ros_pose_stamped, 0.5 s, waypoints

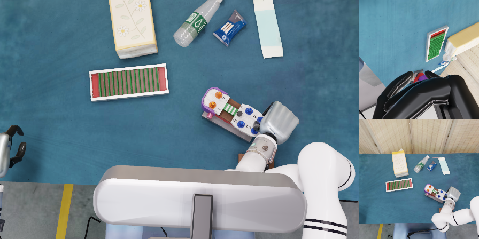R 409 -223 124, 37 45 -82, 77 -64 0, 24, tips -22 102 112, -42 122 137, -43 79 92, -54 79 74, -68 84 61. L 320 420 187, 42 -61 -67, 88 9 47, 17, tips 28 97 114, 53 115 133, 49 78 87, 63 78 74, 72 83 55. Camera 209 1 1117, 19 1 -98, 3 -100 0
right_pose: {position: {x: 0.4094, y: -0.2229, z: 0.1244}, orientation: {x: -0.862, y: -0.406, z: -0.274, w: 0.129}}
right_gripper: {position: 0.0237}
right_thumb: {thumb_x: -0.0221, thumb_y: 0.1025, thumb_z: 0.1119}
right_index: {index_x: -0.0416, index_y: 0.1221, index_z: 0.1373}
right_middle: {middle_x: -0.0427, middle_y: 0.0793, middle_z: 0.0925}
right_ring: {ring_x: -0.0543, ring_y: 0.0789, ring_z: 0.0742}
right_little: {little_x: -0.0684, little_y: 0.0842, little_z: 0.0614}
left_pose: {position: {x: 0.3202, y: 0.4196, z: 0.1866}, orientation: {x: 0.671, y: 0.621, z: -0.056, w: 0.401}}
left_gripper: {position: 0.0173}
left_thumb: {thumb_x: 0.0285, thumb_y: 0.0975, thumb_z: 0.1143}
left_index: {index_x: 0.0529, index_y: 0.1151, index_z: 0.1333}
left_middle: {middle_x: 0.0494, middle_y: 0.0780, middle_z: 0.0866}
left_ring: {ring_x: 0.0633, ring_y: 0.0782, ring_z: 0.0739}
left_little: {little_x: 0.0722, little_y: 0.0835, little_z: 0.0546}

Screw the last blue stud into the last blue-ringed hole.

right_pose: {position: {x: 0.4096, y: -0.2276, z: 0.1238}, orientation: {x: -0.773, y: -0.560, z: -0.242, w: 0.174}}
right_gripper: {position: 0.0305}
right_thumb: {thumb_x: -0.0220, thumb_y: 0.1027, thumb_z: 0.1116}
right_index: {index_x: -0.0416, index_y: 0.1217, index_z: 0.1372}
right_middle: {middle_x: -0.0427, middle_y: 0.0793, middle_z: 0.0924}
right_ring: {ring_x: -0.0542, ring_y: 0.0789, ring_z: 0.0741}
left_pose: {position: {x: 0.3203, y: 0.4194, z: 0.1867}, orientation: {x: 0.671, y: 0.621, z: -0.056, w: 0.401}}
left_gripper: {position: 0.0180}
left_thumb: {thumb_x: 0.0281, thumb_y: 0.0980, thumb_z: 0.1135}
left_index: {index_x: 0.0528, index_y: 0.1144, index_z: 0.1330}
left_ring: {ring_x: 0.0632, ring_y: 0.0782, ring_z: 0.0738}
